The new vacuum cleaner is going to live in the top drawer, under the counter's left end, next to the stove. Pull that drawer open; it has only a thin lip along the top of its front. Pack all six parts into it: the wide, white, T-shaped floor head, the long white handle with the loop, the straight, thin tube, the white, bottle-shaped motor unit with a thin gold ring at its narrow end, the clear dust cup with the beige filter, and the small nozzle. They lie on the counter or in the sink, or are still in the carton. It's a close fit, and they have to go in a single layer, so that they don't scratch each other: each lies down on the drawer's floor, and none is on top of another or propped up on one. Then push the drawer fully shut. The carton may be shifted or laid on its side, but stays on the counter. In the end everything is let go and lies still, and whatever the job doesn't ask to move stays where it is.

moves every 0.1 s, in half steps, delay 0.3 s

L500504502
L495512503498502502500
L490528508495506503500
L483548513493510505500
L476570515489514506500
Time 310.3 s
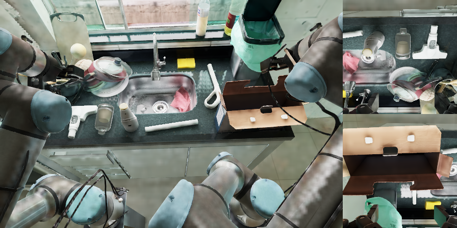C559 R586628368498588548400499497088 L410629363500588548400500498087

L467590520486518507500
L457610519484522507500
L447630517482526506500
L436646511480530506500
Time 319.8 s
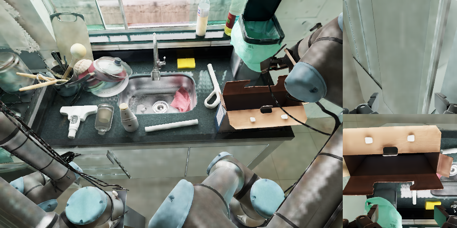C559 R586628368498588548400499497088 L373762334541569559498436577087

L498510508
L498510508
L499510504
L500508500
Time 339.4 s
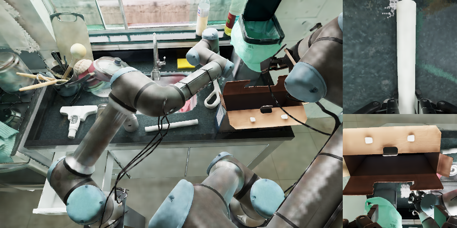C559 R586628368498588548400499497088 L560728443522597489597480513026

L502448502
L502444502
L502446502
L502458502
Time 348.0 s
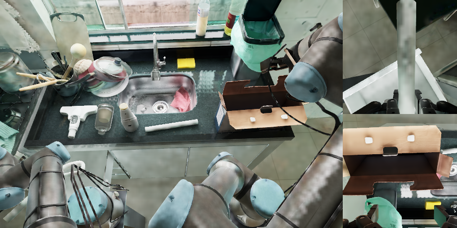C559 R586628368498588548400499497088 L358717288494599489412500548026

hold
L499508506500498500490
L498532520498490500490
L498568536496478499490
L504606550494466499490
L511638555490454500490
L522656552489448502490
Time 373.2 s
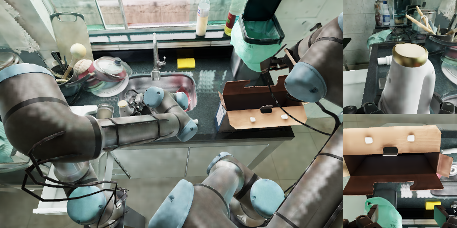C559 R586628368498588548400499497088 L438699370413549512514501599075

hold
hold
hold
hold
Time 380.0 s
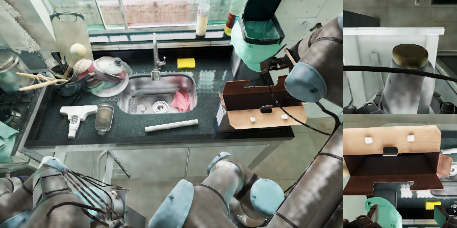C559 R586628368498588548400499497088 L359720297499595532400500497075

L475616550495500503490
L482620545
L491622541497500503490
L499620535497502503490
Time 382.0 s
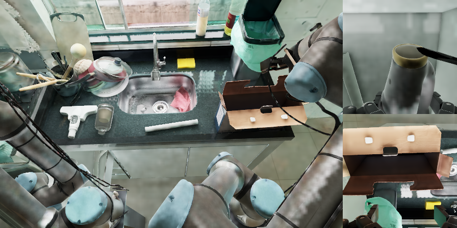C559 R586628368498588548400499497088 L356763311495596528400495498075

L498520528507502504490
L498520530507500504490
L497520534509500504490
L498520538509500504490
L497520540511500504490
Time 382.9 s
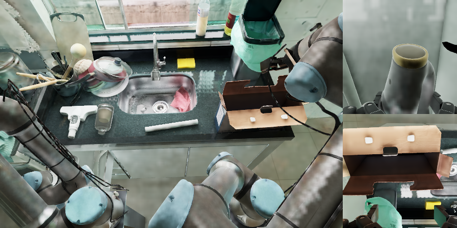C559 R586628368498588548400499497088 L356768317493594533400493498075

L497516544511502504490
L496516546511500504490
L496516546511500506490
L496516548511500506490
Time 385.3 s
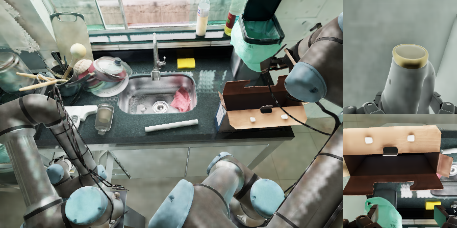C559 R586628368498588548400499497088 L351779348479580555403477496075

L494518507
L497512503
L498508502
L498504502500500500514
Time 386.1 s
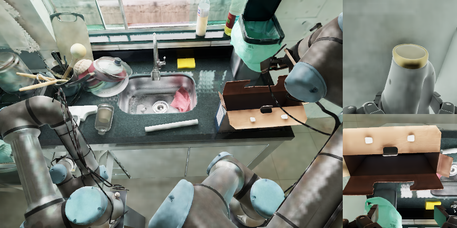C559 R586628368498588548400499497088 L349782351476578557403474495075

hold
hold
hold
hold
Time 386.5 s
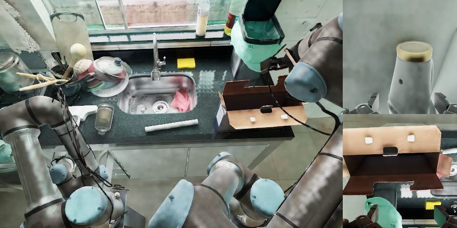C559 R586628368498588548400499497088 L349783351476578557403475495087

hold
hold
hold
L503494488494502501500
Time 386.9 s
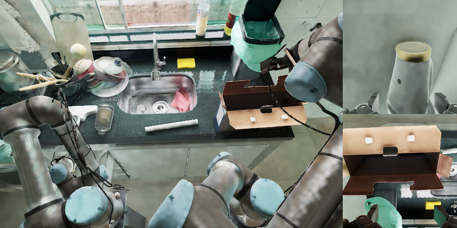C559 R586628368498588548400499497088 L349782351476578557404474494087

L505490478488502499500
L507486469484502501500
L506486471484500499500
L505484466482500498500
L506484464482500500500
L506482460480500500500
L506482462482500500500
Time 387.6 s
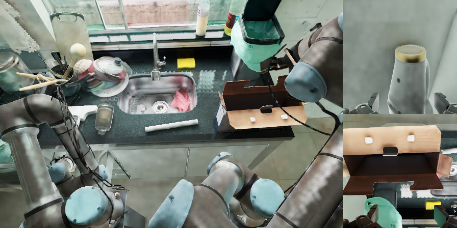C559 R586628368498588548400499497088 L350781348476581553403474496087

L506482460480500500500
L506480460480500500500
L506480460480500500500
L506482460480500500500
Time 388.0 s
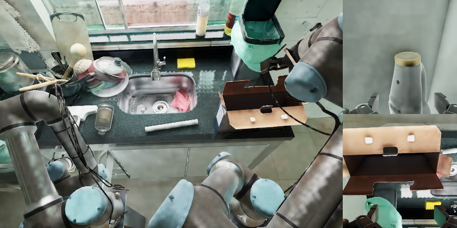C559 R586628368498588548400499497088 L350779344476585547403474498087

L506482462480500498500
L506484464482500498500
L505486468484500499500
L504486470486500499500
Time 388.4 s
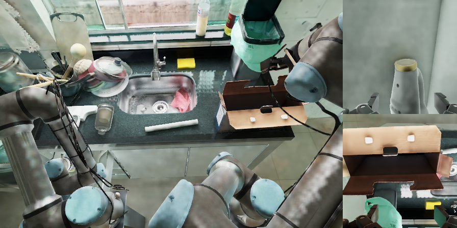C559 R586628368498588548400499497088 L351776339476589539403474500087

L504488474486500499500
L503488476488500499500
L502492480490500500500
L502492482490500500500
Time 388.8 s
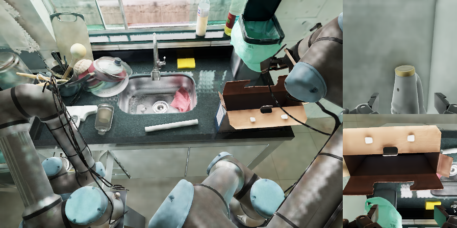C559 R586628368498588548400499497088 L351774335476591533403475501087

L502494482492500500500
L503494484492502500500
L503494484492500500500
L503494486492500498500
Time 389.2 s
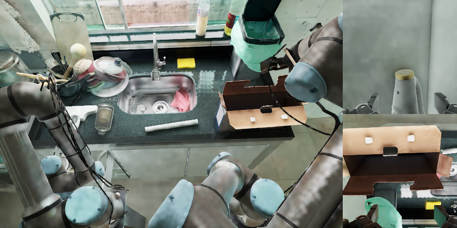C559 R586628368498588548400499497088 L352773333476593529403475502087

L503494488494500499500
L503496488
L500496490494500499500
L500496490
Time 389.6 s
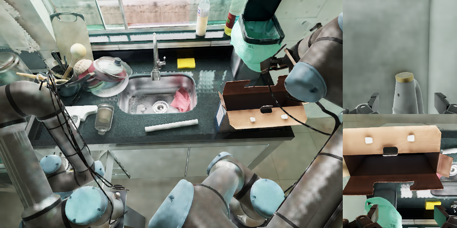C559 R586628368498588548400499497088 L352772331476594526403475503087

L500496490
L500496490496500501500
L502496490496500501500
L502498490
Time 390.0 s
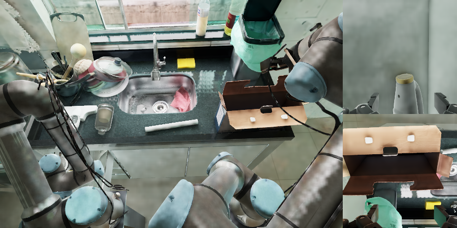C559 R586628368498588548400499497088 L352772330477594524403475504087

L502498490494500499500
L502498490
L502496490
L502496492496500499500
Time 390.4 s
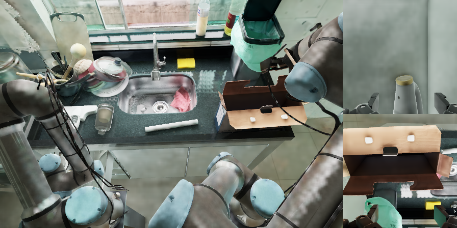C559 R586628368498588548400499497088 L352771329476594523403475504087

L500498492
L499498494
L499500496
hold
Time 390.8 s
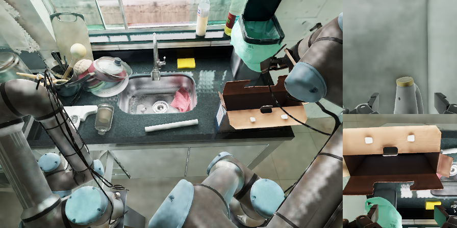C559 R586628368498588548400499497088 L353771328477595521403475505087

hold
hold
hold
hold
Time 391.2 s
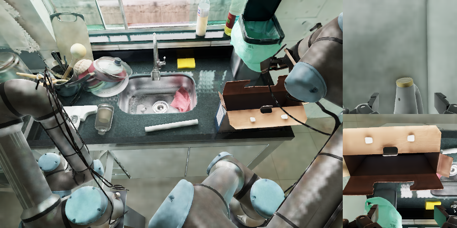C559 R586628368498588548400499497088 L352771328477595521403475505087

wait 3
L502498502
L503494505498500500500
L506486510497500497500
L512476513495502495500
L515464516495502493500
L521452517494502490500
L527442516492502488500
L534432511490500488500
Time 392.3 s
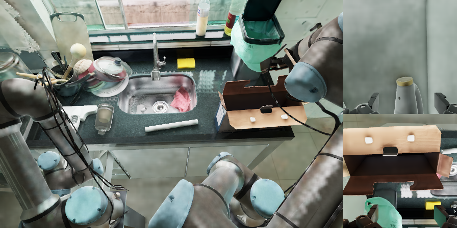C559 R586628368498588548400499497088 L353769328478596519403476505087

L541424507489500485500
L547418500489500485500
L551414491489500485500
L555410481487500485500
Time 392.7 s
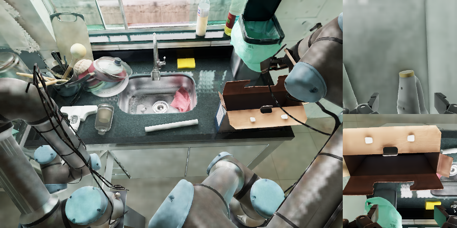C559 R586628368498588548400499497088 L356763331482597517402481506087

L559410472487500485500
L561412462487500485500
L563414454487500485500
L562420448486500487500
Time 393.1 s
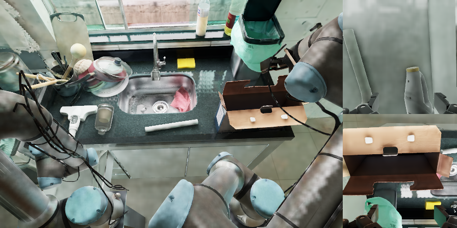C559 R586628368498588548400499497088 L361752330488599512401487507087

L559426445486500487500
L555436442488500489500
L551444445490500490500
L544454448490500492500
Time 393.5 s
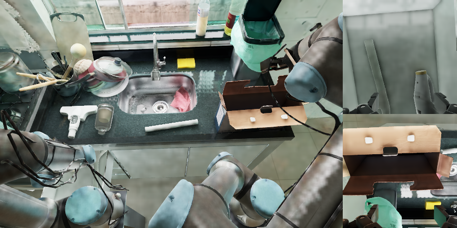C559 R586628368498588548400499497088 L368742325494600507401493508087

L536464457491500492500
L526476467493500494500
L517486477
L511492488
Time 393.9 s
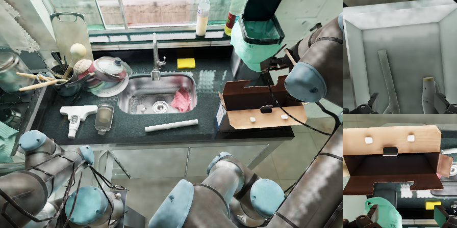C559 R586628368498588548400499497088 L374735319498600502400498508087

L506496493
L503498497
hold
hold
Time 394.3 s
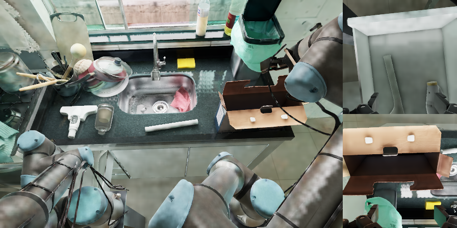C559 R586628368498588548400499497088 L377732316500600500400500508087

hold
hold
hold
L497494514
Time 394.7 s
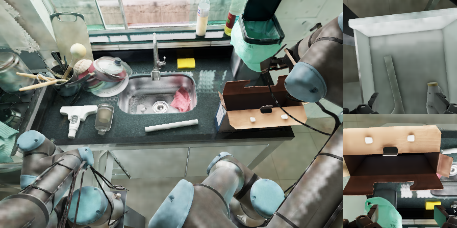C559 R586628368498588548400499497088 L377732315500600500400500508087

L489480551502498500500
L480458604502494500500
L469436661500492500500
L462418713500490500500
L459408749500488500500
L469428700500490500500
L472430707500490500500
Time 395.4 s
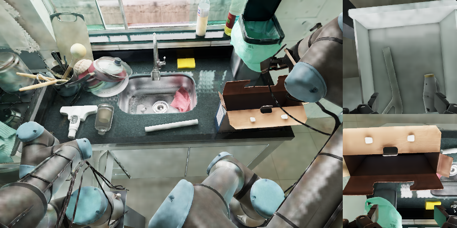C559 R586628368498588548400499497088 L375728326500600500400500506087

L478438698500490500500
L482444688500490500500
L487456657500492500500
L491470609
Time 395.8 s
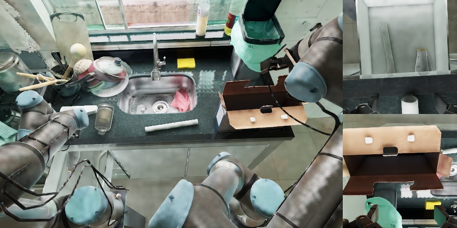C559 R586628368498588548400499497088 L371718352500600500400500502087

L494484564
L497492534
L499496516
L498500508
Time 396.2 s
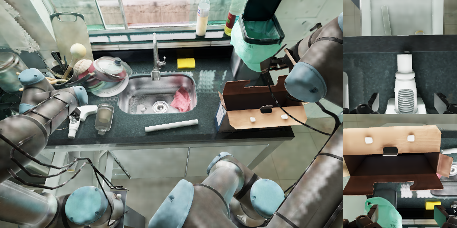C559 R586628368498588548400499497088 L369712371500600500400500498087

hold
hold
hold
hold
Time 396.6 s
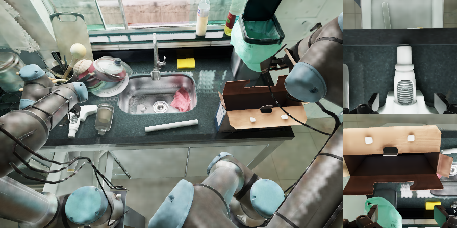C559 R586628368498588548400499497088 L369712375500600500400500498087

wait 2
L500512498500500500491
L500524498500500500491
L500534498500500500491
L500538498
L500542498500500500492
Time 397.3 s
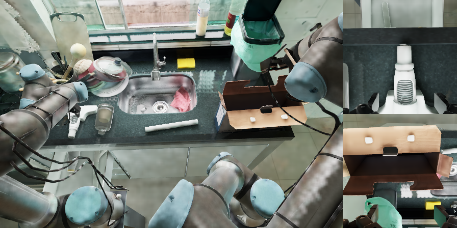C559 R586628368498588548400499497088 L369712375500600500400500498087

L500544498500500500494
L500546498500500500494
L500546498500500500494
L500548498
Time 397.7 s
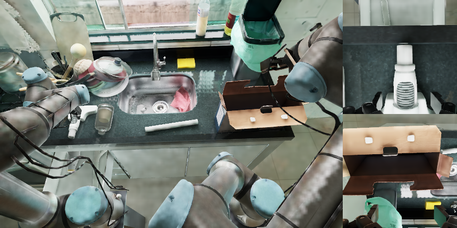C559 R586628368498588548400499497088 L369716375500600500400500498078

L500546498
L500544498
L500536498
L500530498
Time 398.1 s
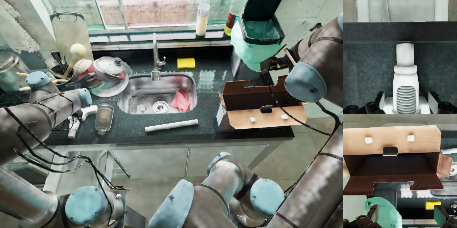C559 R586628368498588548400499497088 L369722375500600500400500498072

L500524498
L500522498
L500522498
L500516498
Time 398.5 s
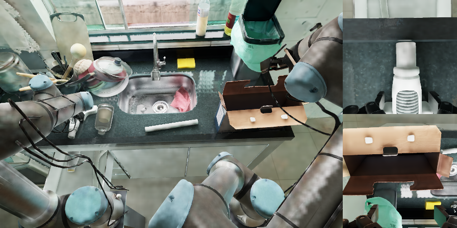C559 R586628368498588548400499497088 L369726375500600500400500498072

L500512498
L500506498
hold
L500502500500500500460
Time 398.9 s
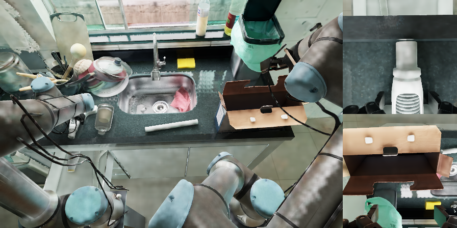C559 R586628368498588548400499497088 L369728375500600500400500498072

L500502500500500500460
L500502500500500500460
hold
L500500500500500500460
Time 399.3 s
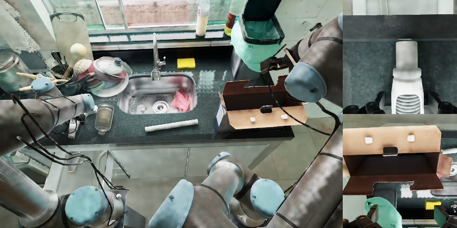C559 R586628368498588548400499497088 L369729375500600500400500498072

L500500500500500500460
L500500498500500500460
L500500498500500500460
hold
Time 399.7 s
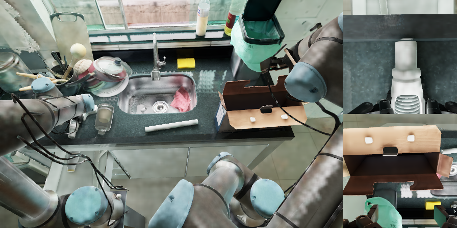C559 R586628368498588548400499497088 L369729375500600500400500498044

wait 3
L500494498
L500488498
L500480500
L500474500
L499464504
L499456504
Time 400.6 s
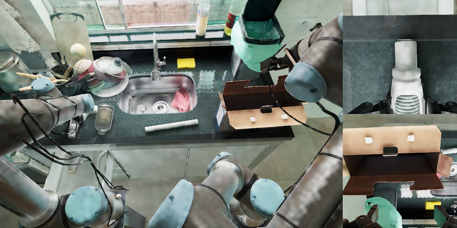C559 R586628368498588548400499497088 L369729374500600500400500498044

L499454504
L499462504
L499472504
L499482504
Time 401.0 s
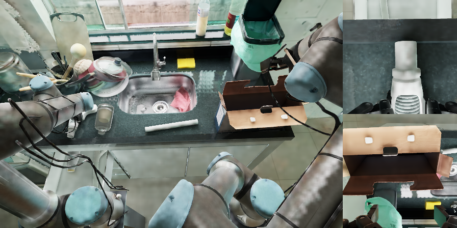C559 R586628368498588548400499497088 L369725374500600500400500498044

L499488504
L500494502
hold
hold
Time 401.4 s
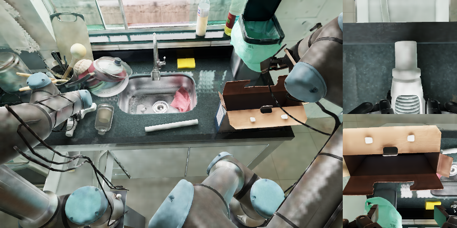C559 R586628368498588548400499497088 L369722374500600500400500498044

hold
hold
hold
hold
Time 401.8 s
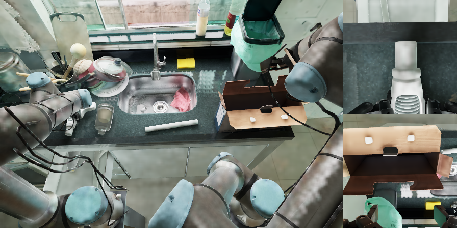C559 R586628368498588548400499497088 L369721375500600501400500498044

hold
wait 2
L498498491498496500490
L492492470498486500490
L487484438498470500490
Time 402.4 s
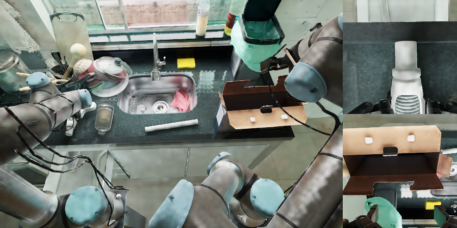C559 R586628368498588548400499497088 L369722374500600501400500498044

L479476397500452500490
L475470358500434500490
L475470321500418500490
L481476293500406500490
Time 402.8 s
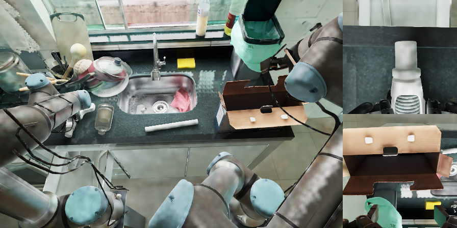C559 R586628368498588548400499497088 L368721370500600500400500490044

L490484273500396500490
L500496265500390500490
L510508265500388500490
L520520275500390500490
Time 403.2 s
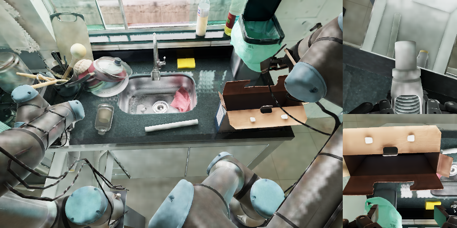C559 R586628368498588548400499497088 L365718352500600500407500462044

L526528293500398500490
L530534320500410500490
L530532353500424500490
L523528392500444500490
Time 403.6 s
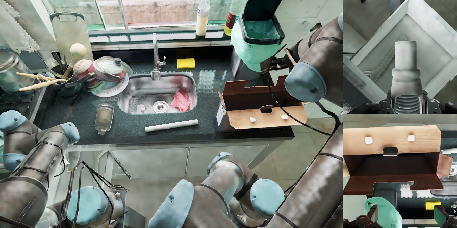C559 R586628368498588548400499497088 L365718324500600500434500425044

L517518432500464500490
L508510461500478500490
L504504480500490500490
L502502490
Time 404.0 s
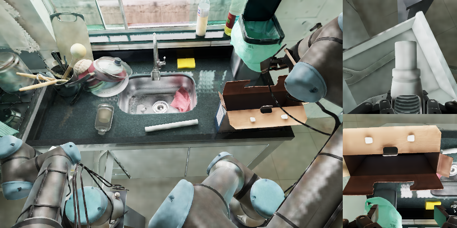C559 R586628368498588548400499497088 L369722305500600500462500408044

L501500494
hold
hold
hold
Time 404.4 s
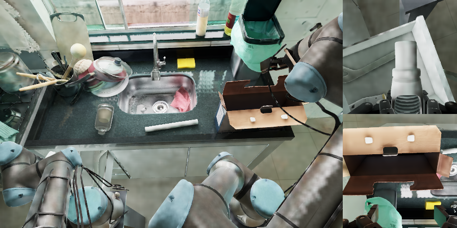C559 R586628368498588548400499497088 L370723301500600500468500405044

hold
hold
hold
L499504504500498500490
